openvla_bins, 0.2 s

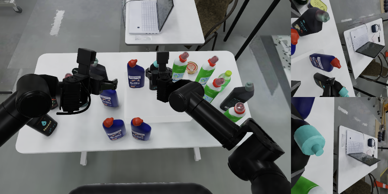R 60 -130 853, -6 -48 88, 100 -4 4, 82. L -163 -80 699, 25 -33 91, 94 30 -14, 107. Camera 851, 2 -47 -88

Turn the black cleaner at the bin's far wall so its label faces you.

128 128 128 128 128 128 98 128 128 128 128 128 128 254
